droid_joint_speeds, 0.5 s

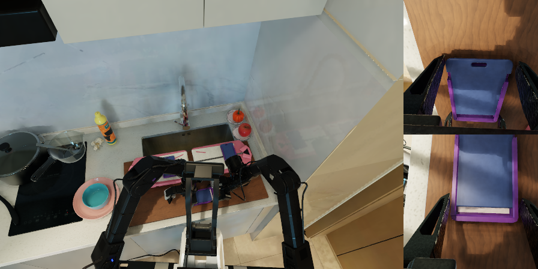R joints 30 115 -67 6 35 -74, 297 -42 32, -17 73 -66, 97 24 1, 66. L joints -50 120 -88 43 19 -151, 272 54 33, -1 0 -100, 97 23 -1, 67. Camera -104 2 1071, 57 1 -82, 4 -100 1

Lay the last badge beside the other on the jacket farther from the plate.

[0.00, 0.00, 0.00, 0.00, 0.00, 0.00, 0.44, -0.03, 0.06, -0.13, 0.08, 0.01, -0.03, 0.46]
